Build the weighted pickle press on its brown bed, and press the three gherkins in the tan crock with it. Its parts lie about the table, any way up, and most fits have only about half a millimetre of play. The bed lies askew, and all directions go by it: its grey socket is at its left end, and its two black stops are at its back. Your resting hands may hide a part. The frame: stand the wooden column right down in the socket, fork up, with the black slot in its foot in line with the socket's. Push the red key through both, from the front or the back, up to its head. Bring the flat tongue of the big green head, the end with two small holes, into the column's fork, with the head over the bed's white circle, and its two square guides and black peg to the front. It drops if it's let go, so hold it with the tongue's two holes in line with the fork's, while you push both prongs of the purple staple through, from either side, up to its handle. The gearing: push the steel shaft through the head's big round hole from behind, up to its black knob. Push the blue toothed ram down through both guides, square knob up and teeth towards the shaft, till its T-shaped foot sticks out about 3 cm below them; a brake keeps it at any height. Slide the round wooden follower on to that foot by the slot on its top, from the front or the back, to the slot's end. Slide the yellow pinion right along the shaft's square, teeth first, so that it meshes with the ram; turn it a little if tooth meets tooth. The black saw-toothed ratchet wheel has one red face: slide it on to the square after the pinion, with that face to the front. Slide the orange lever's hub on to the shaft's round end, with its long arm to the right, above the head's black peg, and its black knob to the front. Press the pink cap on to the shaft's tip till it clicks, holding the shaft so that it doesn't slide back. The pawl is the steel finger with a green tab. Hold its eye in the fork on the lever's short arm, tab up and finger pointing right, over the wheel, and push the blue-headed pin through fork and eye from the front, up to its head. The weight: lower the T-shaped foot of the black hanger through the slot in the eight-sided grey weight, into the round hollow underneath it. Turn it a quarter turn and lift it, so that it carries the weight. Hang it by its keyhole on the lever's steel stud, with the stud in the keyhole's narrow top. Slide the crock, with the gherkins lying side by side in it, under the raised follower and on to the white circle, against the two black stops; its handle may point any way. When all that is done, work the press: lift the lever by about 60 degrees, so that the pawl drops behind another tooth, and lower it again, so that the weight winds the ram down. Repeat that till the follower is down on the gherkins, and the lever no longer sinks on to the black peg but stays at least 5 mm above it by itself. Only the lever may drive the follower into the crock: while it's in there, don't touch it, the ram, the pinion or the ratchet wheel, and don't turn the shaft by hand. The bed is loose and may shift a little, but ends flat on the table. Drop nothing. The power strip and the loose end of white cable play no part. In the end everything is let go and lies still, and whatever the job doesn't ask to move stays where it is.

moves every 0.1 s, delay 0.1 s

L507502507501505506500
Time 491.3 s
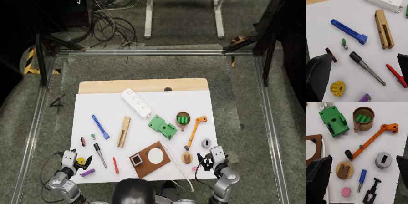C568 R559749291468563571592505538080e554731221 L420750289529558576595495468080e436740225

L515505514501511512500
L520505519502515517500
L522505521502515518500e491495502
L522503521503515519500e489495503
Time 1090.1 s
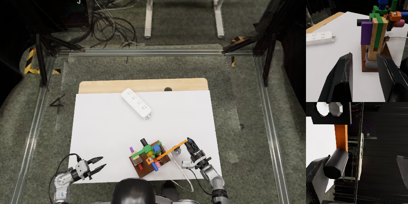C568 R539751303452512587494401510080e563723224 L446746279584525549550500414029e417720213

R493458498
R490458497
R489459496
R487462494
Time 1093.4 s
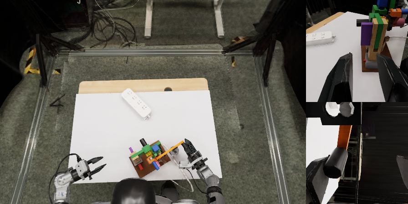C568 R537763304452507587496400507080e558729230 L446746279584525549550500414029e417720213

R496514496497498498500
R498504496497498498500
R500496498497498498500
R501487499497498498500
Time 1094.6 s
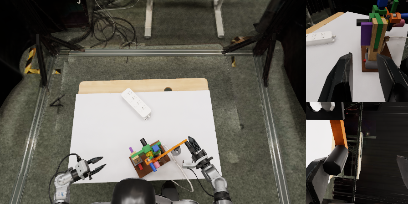C568 R539744303453513587493401511080e564719221 L446746279584525549550500414029e417720213

R486458494
R484461493
R483464492
R483469492
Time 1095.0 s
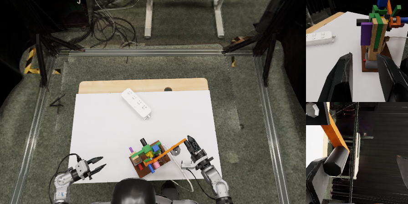C568 R535732300453512587494401510080e566715216 L446746279584525549550500414029e417720213

R483472492
R485478492
R486482493
R492490495
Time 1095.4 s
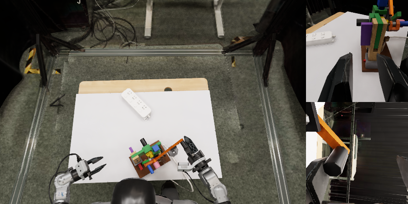C568 R531724298452511587494401509080e566713213 L446746279584525549550500414029e417720213

R496495498
R498499499
hold
hold
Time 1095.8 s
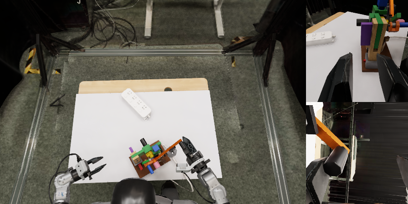C568 R530722297451511587494401509080e566713213 L446746279584525549550500414029e417720213

hold
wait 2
R503506502
R506511504
R511518507
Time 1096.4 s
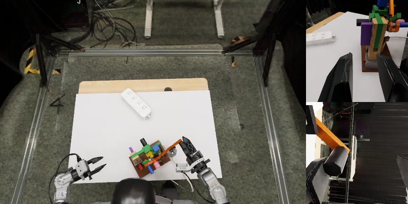C568 R530723298451510587495401509080e566713213 L446746279584525549550500414029e417720213

R513523508
R514529509
R514533509
R513537508
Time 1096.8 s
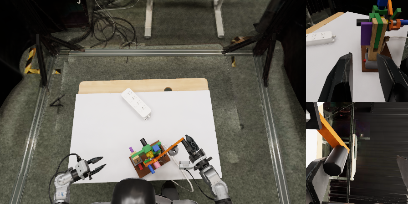C568 R535730301452509587495400508080e566716217 L446746279584525549550500414029e417720213

R512539506
R509541505
R507542503
R505542502
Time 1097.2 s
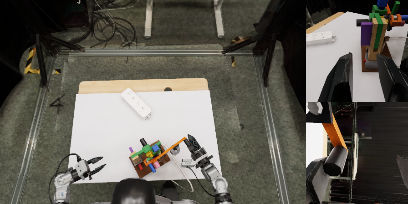C568 R538742304452509587495400507080e564720222 L446746279584525549550500414029e417720213

R504539500
R502531499
R501528497497499498500
R500524497497499498500
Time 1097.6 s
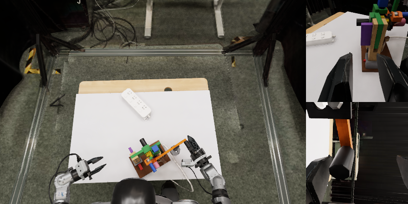C568 R539751305452508587496400506080e562724226 L446746279584525549550500414029e417720213

R499522497497500498500
R499520497497500498500
R499515497498499498500
R500514498498499498500
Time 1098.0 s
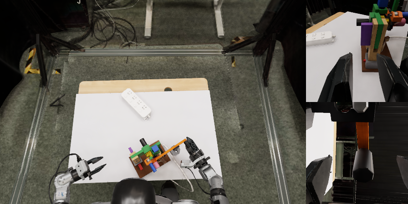C568 R538755305452508587496400507080e561725227 L446746279584525549550500414029e417720213

R499514497498499498500
R498516497497499498500
R498516497497499498500
R499513498497499498500
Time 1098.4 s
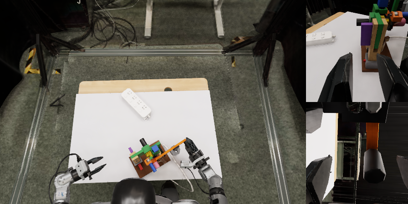C568 R538758305452508587496400507080e560726228 L446746279584525549550500414029e417720213

R499510498498499498500
R499508497498499498500
R499507497498499498500
R500507498498499498500
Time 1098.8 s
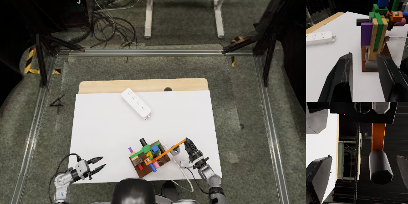C568 R538759305452508587496400507080e560727229 L446746279584525549550500414029e417720213

R500507498498499498500
R499507497497499498500
R499507497497499498500
R499506497497499498500
